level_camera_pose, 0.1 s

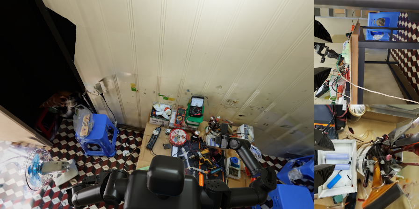R 508 1294 507, 6 91 40, 99 0 -15, 24. L -258 1403 261, 95 19 24, -24 0 97, 44. Camera 1435, 2 84 55, 100 -3 0
R627824377506591540599500485024 L435851315595519524476500597044

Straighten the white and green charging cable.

R627824377506591540599500485025 L434851315595521524475500597046
